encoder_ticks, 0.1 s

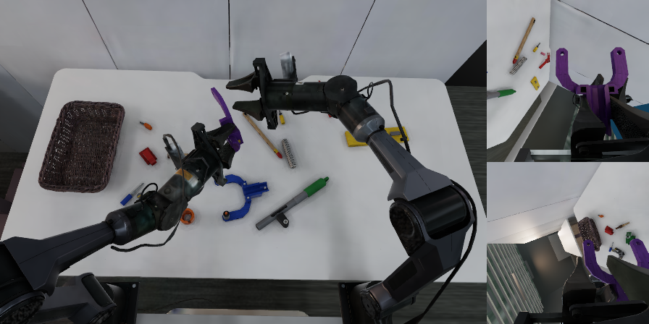R joints 21 105 -88 70 49 16, 407 12 334, 27 89 -36, -36 -25 -90, 46. L joints -46 84 -37 -16 -36 -102, 326 23 300, 79 -59 -15, 36 26 90, 36. Camera -9 15 903, 41 -3 -91, -1 -100 3
2282,3241,1047,2844,2611,2232,46,1521,3001,1625,1860,1634,891,36

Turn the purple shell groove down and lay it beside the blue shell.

2295,3251,1039,2846,2597,2234,46,1521,3001,1625,1860,1634,891,0
